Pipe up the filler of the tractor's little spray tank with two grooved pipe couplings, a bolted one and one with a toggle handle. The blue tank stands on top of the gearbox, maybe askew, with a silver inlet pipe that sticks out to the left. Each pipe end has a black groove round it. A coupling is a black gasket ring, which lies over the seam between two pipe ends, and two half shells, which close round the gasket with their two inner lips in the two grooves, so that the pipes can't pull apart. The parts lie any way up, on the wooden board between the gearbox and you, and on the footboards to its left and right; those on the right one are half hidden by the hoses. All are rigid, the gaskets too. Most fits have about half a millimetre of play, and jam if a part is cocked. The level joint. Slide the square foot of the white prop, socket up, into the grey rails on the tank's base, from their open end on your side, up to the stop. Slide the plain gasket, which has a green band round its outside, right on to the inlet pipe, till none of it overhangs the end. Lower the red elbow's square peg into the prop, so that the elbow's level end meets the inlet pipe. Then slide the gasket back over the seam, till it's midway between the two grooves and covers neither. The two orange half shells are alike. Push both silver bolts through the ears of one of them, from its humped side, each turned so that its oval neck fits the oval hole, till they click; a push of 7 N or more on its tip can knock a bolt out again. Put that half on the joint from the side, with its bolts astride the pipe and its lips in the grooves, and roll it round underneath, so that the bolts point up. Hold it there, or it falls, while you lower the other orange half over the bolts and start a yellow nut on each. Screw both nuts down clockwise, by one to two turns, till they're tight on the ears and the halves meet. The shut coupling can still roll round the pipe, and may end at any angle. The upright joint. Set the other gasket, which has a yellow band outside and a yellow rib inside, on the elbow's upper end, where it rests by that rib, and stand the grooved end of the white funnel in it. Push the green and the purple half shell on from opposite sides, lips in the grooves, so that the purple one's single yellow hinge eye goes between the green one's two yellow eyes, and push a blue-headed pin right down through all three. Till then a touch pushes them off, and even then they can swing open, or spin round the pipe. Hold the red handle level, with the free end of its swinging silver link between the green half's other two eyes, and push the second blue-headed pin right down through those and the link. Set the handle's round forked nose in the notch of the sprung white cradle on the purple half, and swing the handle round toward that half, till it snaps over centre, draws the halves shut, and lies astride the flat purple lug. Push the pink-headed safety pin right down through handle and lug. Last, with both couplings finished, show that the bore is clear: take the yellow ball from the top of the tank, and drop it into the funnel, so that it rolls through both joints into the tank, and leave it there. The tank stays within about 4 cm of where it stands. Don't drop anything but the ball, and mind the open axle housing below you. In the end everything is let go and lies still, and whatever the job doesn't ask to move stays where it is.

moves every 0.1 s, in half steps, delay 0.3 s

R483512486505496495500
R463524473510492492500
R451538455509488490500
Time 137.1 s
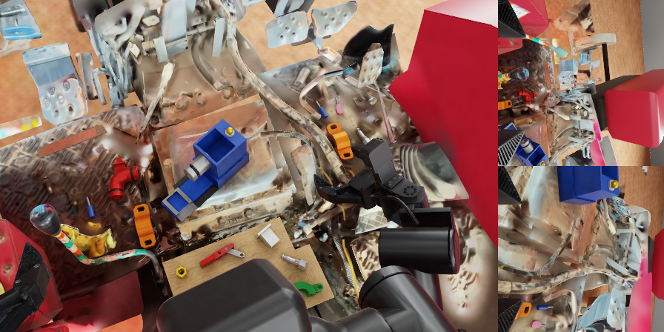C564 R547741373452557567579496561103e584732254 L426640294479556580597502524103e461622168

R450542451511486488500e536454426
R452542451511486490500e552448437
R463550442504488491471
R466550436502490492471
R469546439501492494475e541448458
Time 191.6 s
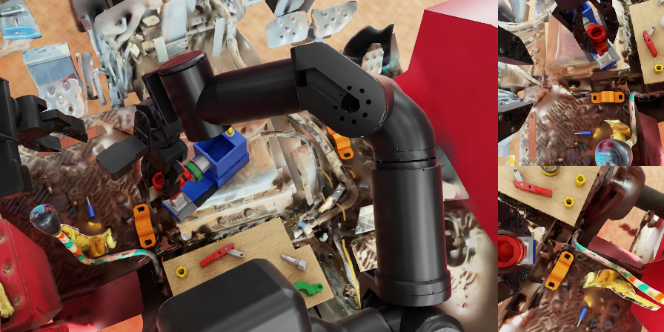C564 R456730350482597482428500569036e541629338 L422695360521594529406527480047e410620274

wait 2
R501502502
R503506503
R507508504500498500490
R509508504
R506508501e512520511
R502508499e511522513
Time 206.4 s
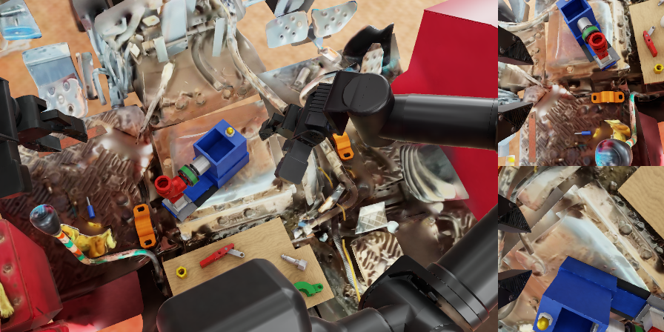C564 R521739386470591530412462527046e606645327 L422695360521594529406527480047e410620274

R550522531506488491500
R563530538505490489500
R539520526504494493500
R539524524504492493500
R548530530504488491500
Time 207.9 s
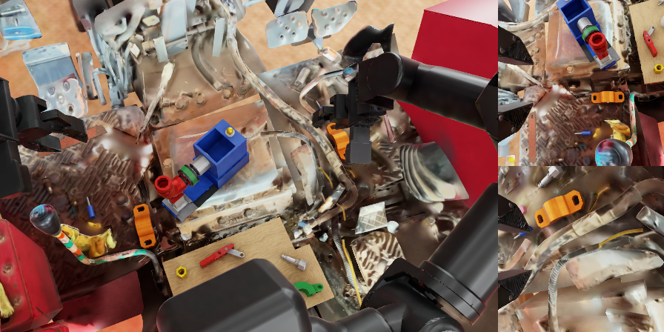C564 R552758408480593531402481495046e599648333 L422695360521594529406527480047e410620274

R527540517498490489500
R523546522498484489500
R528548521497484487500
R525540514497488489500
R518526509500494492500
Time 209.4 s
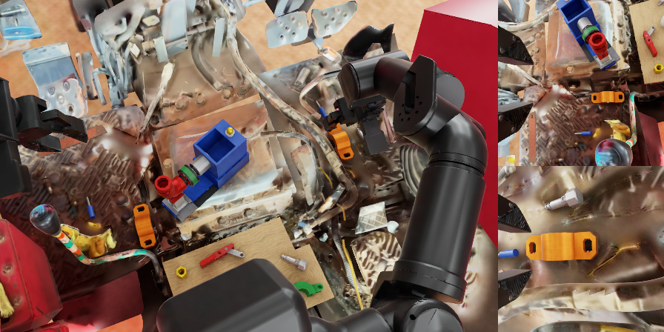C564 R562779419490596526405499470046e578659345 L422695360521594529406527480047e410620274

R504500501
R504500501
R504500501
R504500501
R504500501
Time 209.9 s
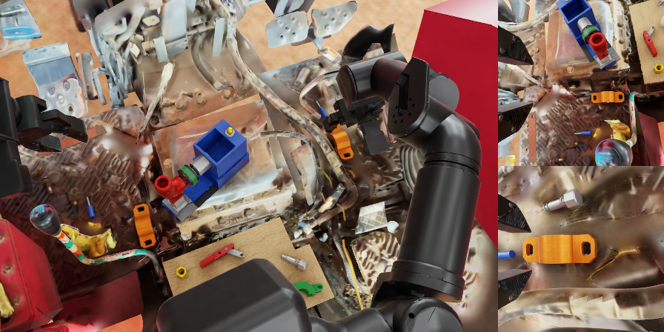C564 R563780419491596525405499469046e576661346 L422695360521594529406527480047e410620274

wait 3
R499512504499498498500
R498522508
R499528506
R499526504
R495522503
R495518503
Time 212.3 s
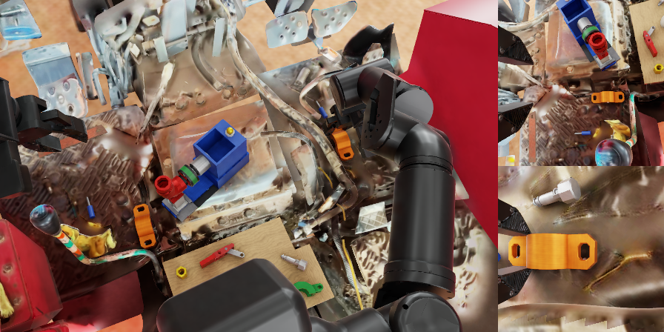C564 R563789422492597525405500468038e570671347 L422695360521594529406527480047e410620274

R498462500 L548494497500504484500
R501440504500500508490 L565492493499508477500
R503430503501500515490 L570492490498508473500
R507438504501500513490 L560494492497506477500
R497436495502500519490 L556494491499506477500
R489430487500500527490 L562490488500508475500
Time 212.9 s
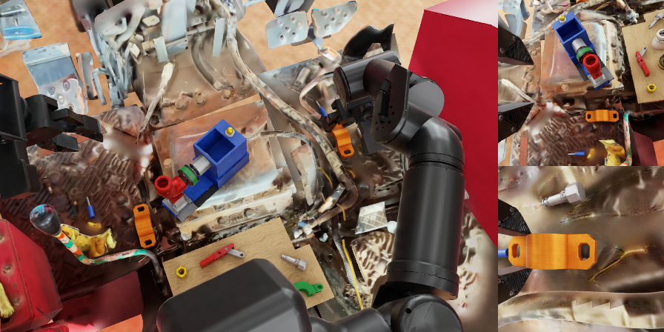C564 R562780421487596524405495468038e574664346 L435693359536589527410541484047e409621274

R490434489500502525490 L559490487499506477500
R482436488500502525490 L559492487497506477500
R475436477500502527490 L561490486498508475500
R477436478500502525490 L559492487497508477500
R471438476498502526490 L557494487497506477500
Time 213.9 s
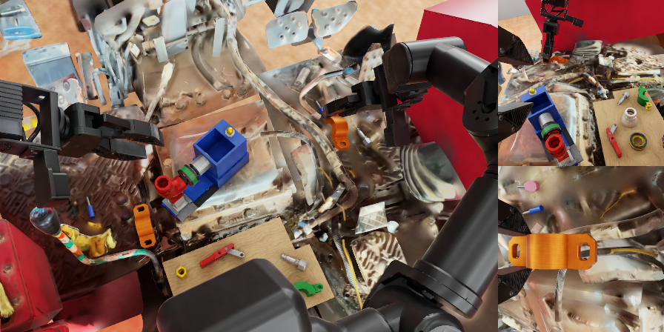C564 R552750410448583522415455472038e598648334 L465688354572567519433574491047e405628276

R477462484498504516490 L531502493497504487500
R475462484499504514490 L529502493497504487500
R465454473497504520490 L539498491496504481500
R458444469496504526490 L544504488493506478500
R476464482498504516490 L527504492495504486500
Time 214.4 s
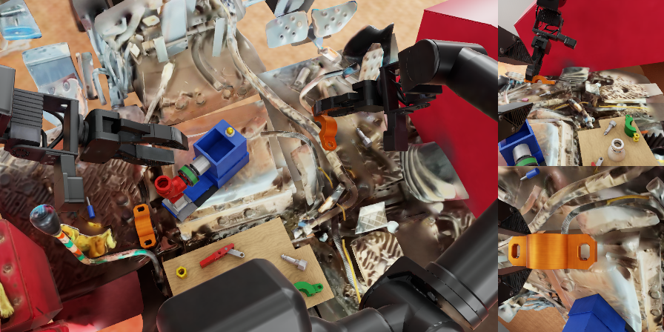C564 R544739404435573522424439476038e607648327 L476687351583555513446584492047e404634279

R476464482496504516490 L524504494496504485500
R465454473495506521490 L533500492495506480500
R460446468494506523490 L538508489493506478500
R476464480496504516490 L524506494497504487500
R476464482496504516490 L523506489495504486500
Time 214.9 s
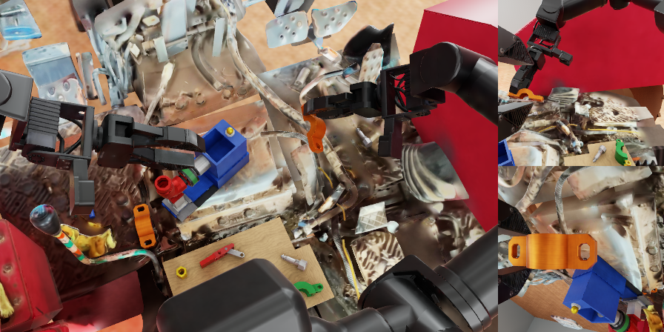C564 R535728397424561522435426482038e614652320 L484687349591540507460591490047e404640282

R466456471495506521490 L530500487495506480500
R459448463494506525490 L533506483493508478500
R460444461494506525490 L533506481492508475500
R458442461494506525490 L532506479492508475500
R458444461491506527490 L530506476491506477500
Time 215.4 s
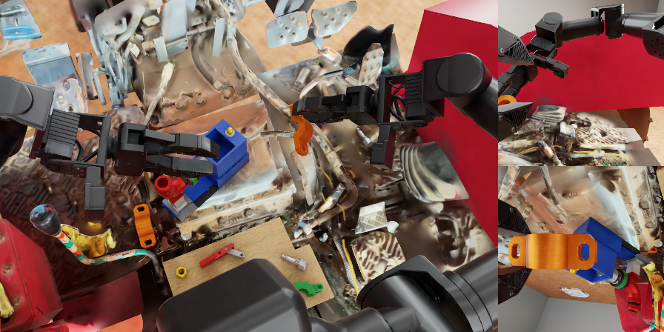C564 R527718390416549523448415490038e621661312 L491688346597525501475596488047e404649285

R462448460492508525490 L526502479495506480500
R463450456492508525490 L522502478496506485500
R464452454492506525490 L518500484495504486500e503518505
R467460451490506524490 L511502488496502493500
R468462447490506524490 L505504495
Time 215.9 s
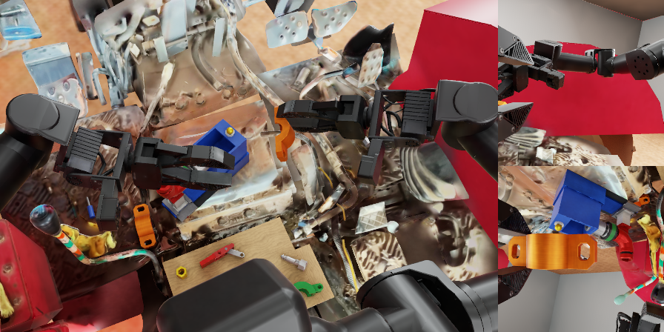C564 R517705379409532526467406500038e625679301 L498688341600507494492598484047e405658288

R469464443490506524490
R471470440490506522490
R477478441491504520490
R481482450492502517490
R485484461492504515490
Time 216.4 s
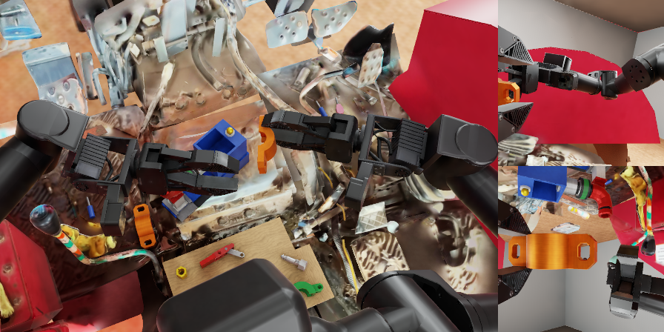C564 R509695366406515530488401509038e625692289 L500688339600504493495598482047e405660288

R490490475496502509490
R493494478496500507490
R493496480496502507490
R493496480496502507490
R494498482
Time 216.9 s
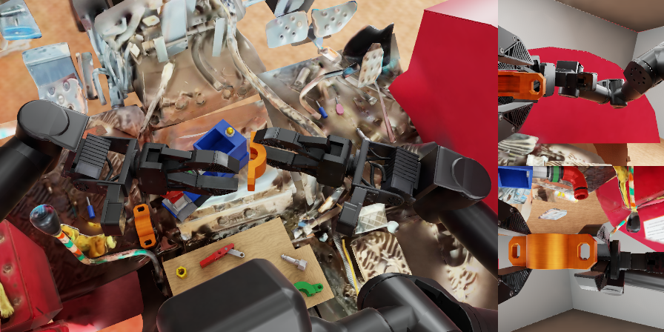C564 R506692357405506531498401514038e624699279 L500688339600504493495598482047e405660288

R496498485497500503490
R497498487497500503490
R497498489499500506490
R497498489 Le503488503
R497500489497500503490 Le505488503
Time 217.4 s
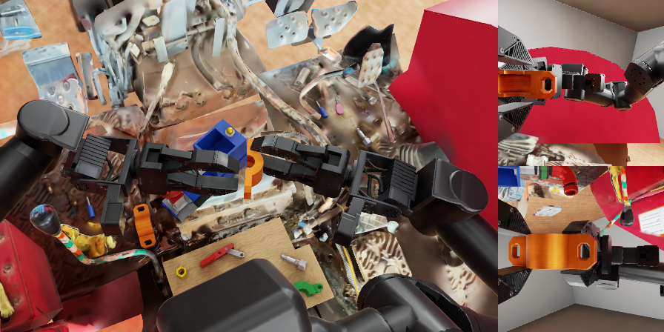C564 R504691353405503531502401517038e623701275 L500688339600504493495598482047e405660288

R498500493
hold
hold
hold
hold
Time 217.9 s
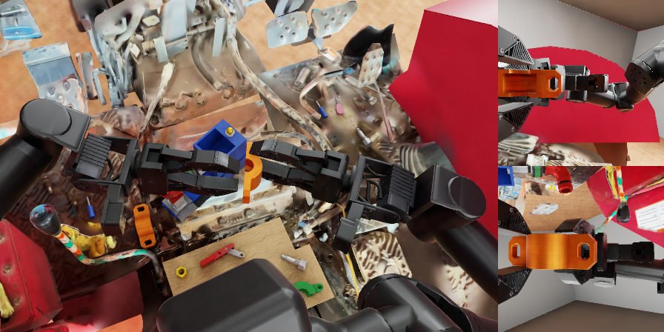C564 R504691351405501532505402518038e623702273 L500688339600504493495598482047e406659289

hold
hold
L511500498
L523502497
L528502496
L526502496
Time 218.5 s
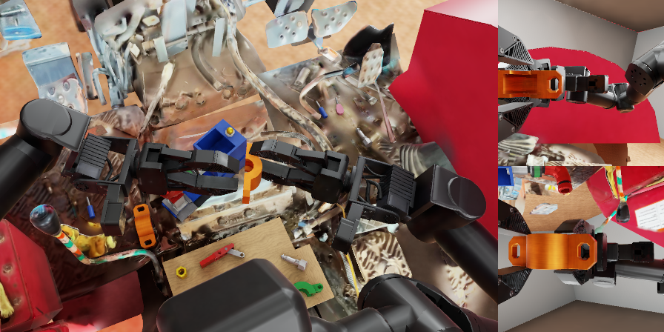C564 R504691351405501532505402518038e623702273 L500688340600504493495598482047e406658289

L517500498
L515500497
L515500499
L515502497
L513502497
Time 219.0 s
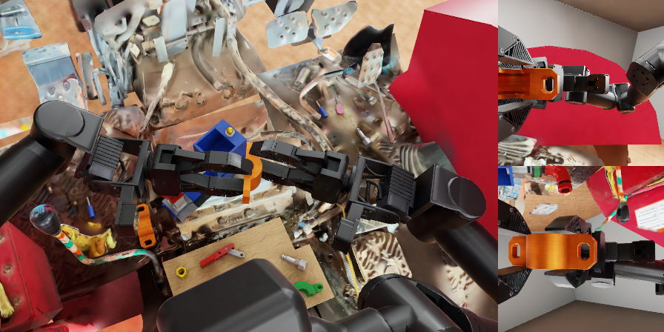C564 R504691351405501532505402518038e623702273 L506689339600504493495598482047e407658290

L513500497
L511500498
L506500499498500500460
L502500500498500500460
L500500500500500500462
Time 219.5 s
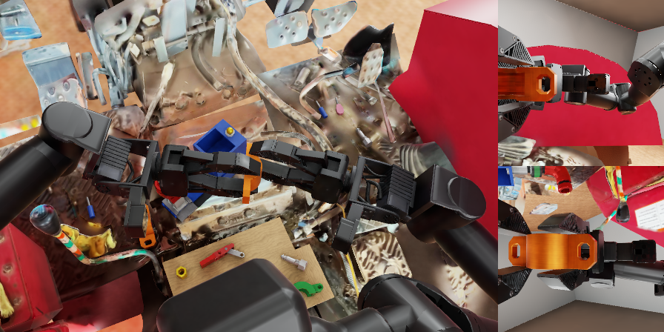C564 R504691351405501532505402518038e623702273 L509689339600504493495598482047e408657290

L500500500500500500463
L500500500500500500463
L500500500500500500463
hold
hold
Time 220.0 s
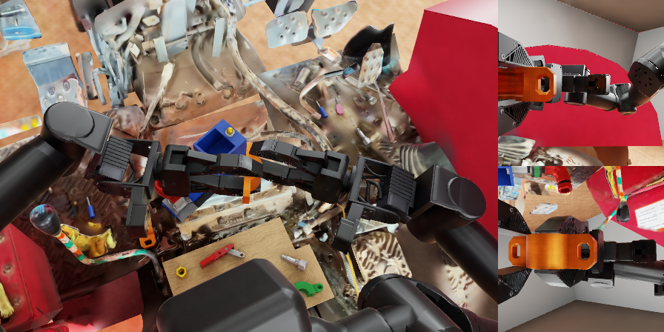C564 R504691351405501532505402518038e623702273 L509689339600504493495598481038e408657290

hold
hold
R500500500500500498514
R500500500500500498508
R500500500500500500507
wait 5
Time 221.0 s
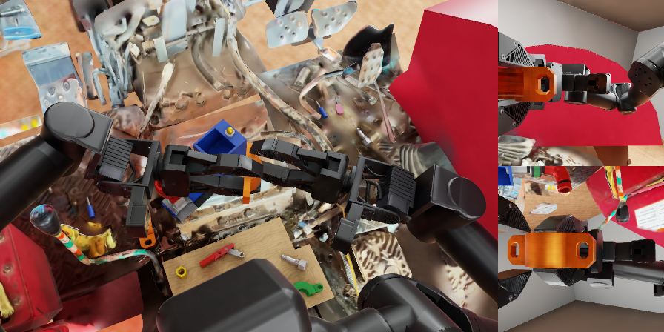C564 R504691351405501532505402518045e623702272 L509689339600504493495598481038e408657290

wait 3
R511500497
R522500493
R535502490
R544502488
R551508494503502486500
R553512501506500475500
R556522516508498469500
R557536528508498465500
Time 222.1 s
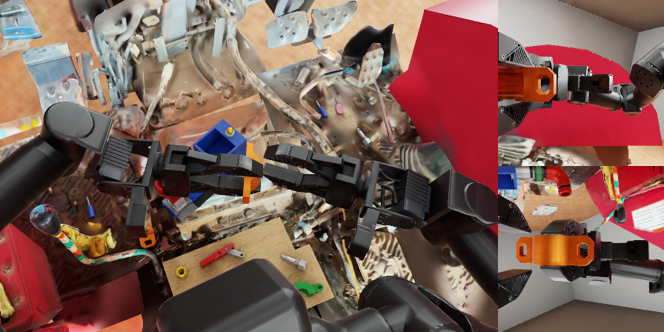C564 R512692348405504531502402517045e623700267 L509689339600504493495598481038e408657290

R538524523505498479500
R531526526507498481492
R535542533508496475492
R536540538506496477493
R534538539505496479490
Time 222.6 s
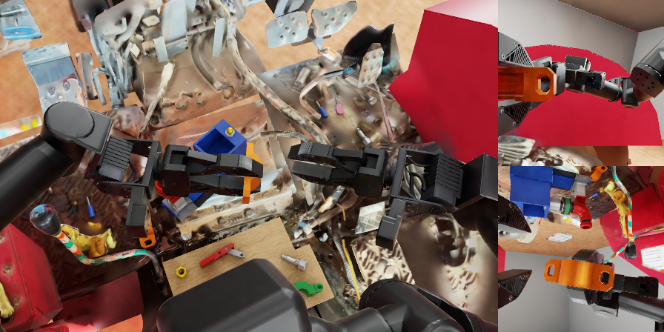C564 R523698353408524529478403511044e627694270 L509689339600504493495598481038e408657290

R535544541508496475492
R537546544508494475495
R535546543508494477493
R534548545508494477494e499484545
R533548543508494477495
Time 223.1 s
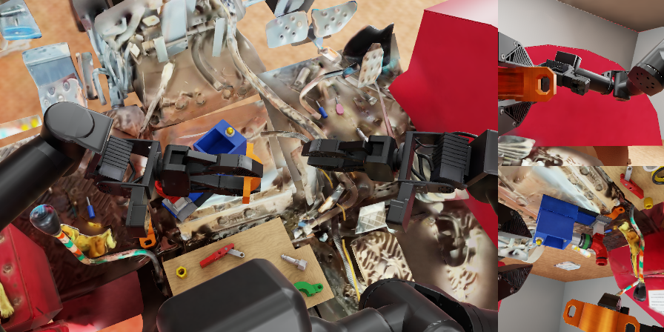C564 R533710362414542527457410504031e629688279 L509689339600504493495598481038e408657290

R520524529505498487500
R518526527505496487500
R526542535509494482500
R533548543508494477500
R519528525503496486500
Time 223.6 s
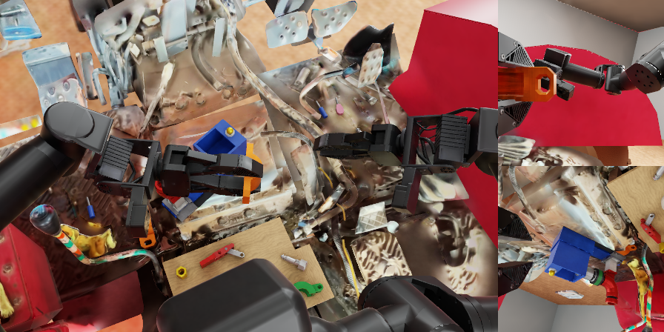C564 R540721371421555527443418497025e628683289 L509689339600504493495598481038e408657290

R519528525505496487500
R527544533509494482500
R531550541508494477500
R519528525503496486500
R521528526506496485500
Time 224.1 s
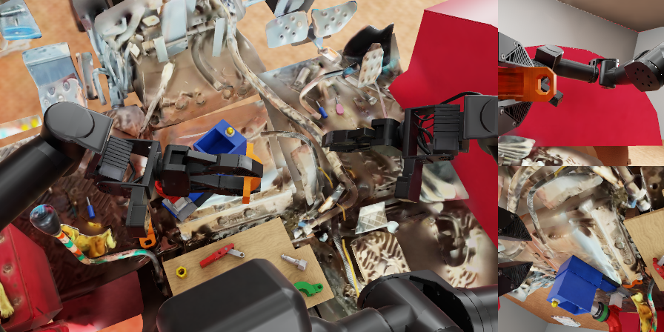C564 R547732380429565527430429489025e627678297 L509689339600504493495598481038e408657290

R529544534507494479500
R532550539508492477500
R536554538508492477500
R537556534506492475500
R536554531506492475500
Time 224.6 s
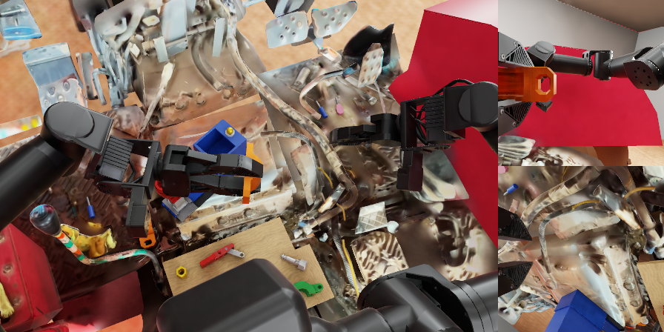C564 R554742389440575528420443481025e625670306 L509689339600504493495598481038e408657290

R536554531506492477500
R540558532506492477500
R540558530506492475500
R540556528504492474500
R540556530504492476500
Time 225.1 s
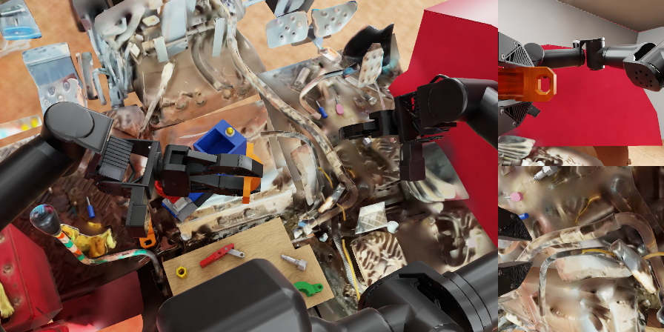C564 R563755398454584530412462472025e619661316 L509689339600504493495598481038e408657290

R542556531504492474500
R543558527504490474500
R539552526503492478500
R534544521502494482500
R527536515501494486500
